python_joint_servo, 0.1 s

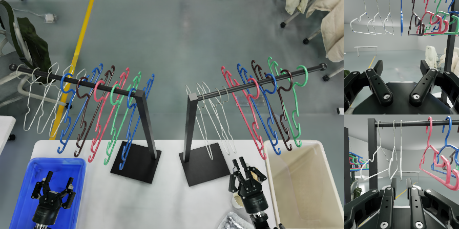R joints -1 -34 63 99 40 31 6, 424 -235 407, 90 34 28, 36 -93 0, 21. L joints 12 34 -76 -76 -61 -41 26, 389 393 335, 95 -25 20, -25 -97 0, 79. Camera 159 -25 1223, 48 2 -88, 2 -100 -1
right.servo_j([-0.016, -0.591, 1.096, 1.726, 0.703, 0.548, 0.100])
right.gripper.move(0.021)
left.servo_j([0.208, 0.594, -1.335, -1.335, -1.070, -0.709, 0.462])
left.gripper.move(0.079)

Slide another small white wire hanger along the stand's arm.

right.servo_j([0.018, -0.579, 1.092, 1.710, 0.709, 0.528, 0.098])
right.gripper.move(0.022)
left.gripper.move(0.080)
